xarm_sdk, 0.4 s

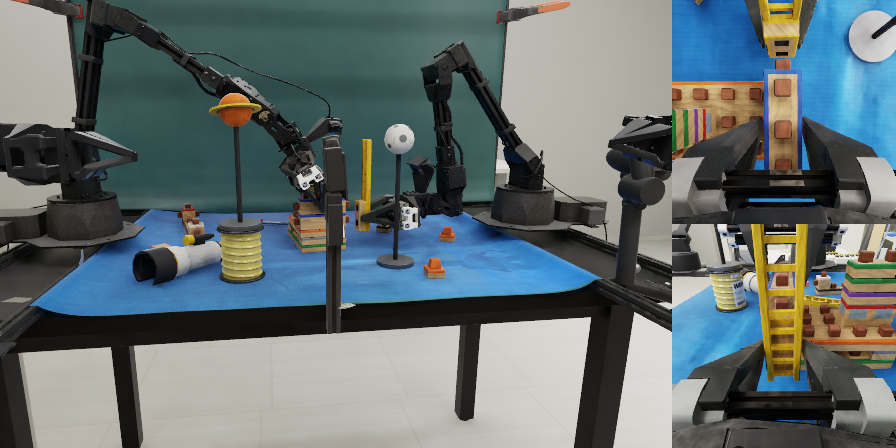R -20 -95 71, -12 99 -2, 99 12 0, 31. L -31 -2 98, 5 -50 -86, -99 -10 1, 31. Camera -979 107 274, 96 -14 -22, -15 -99 0
right.set_servo_cartesian([-20.3, -94.7, 71.1, -175.6, -88.9, 92.2])
right.set_gripper_position(463)
left.set_servo_cartesian([-31.2, -2.0, 97.6, 179.6, -30.4, -84.0])
left.set_gripper_position(469)

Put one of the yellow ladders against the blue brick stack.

right.set_servo_cartesian([-20.6, -89.0, 76.9, -26.9, -89.6, -56.5])
right.set_gripper_position(300)
left.set_gripper_position(307)
